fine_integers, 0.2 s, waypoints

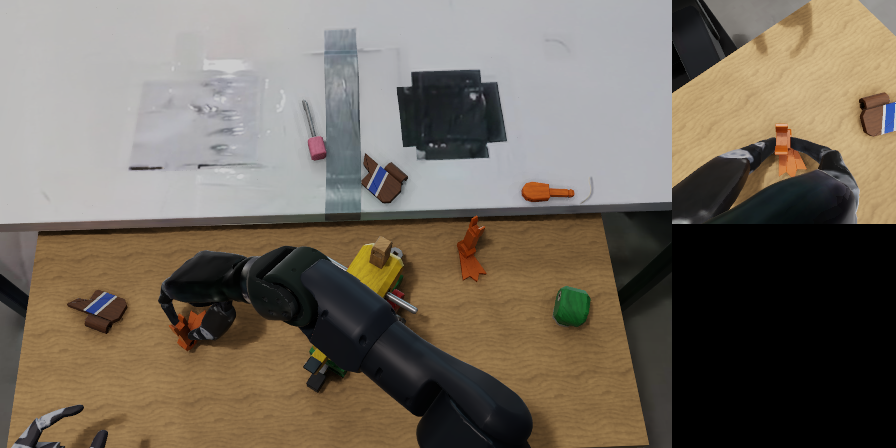R 385 187 -5, -42 25 -87, 54 84 -2, 10, tips 0 107 168, 1 137 184, -13 98 116, -31 103 119, -51 105 116. L 252 261 76, 74 -61 28, 64 77 -1, 33, tips 36 90 175, 37 140 185, 37 94 119, 53 96 115, 70 102 112. Camera 126 -17 905, 42 2 -91, 4 -100 0
38523,18722,-461,-7489,-25360,-1699,993,23,10682,16756,133,13714,18360,-1315,9793,11636,-3083,10281,11900,-5139,10450,11555,25218,26107,7618,4356,12321,-5986,3273,3638,8987,17451,3738,14045,18455,3718,9401,11881,5334,9625,11486,7043,10218,11153

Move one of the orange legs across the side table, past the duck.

38619,18637,-633,-7512,-25415,-1718,0,17,10670,16762,133,13716,18362,-1314,9793,11635,-3083,10281,11900,-5139,10450,11554,25222,26100,7624,4345,12315,-5985,3819,3638,8986,17452,3739,13994,18447,3716,9403,11877,5333,9625,11484,7035,10220,11137
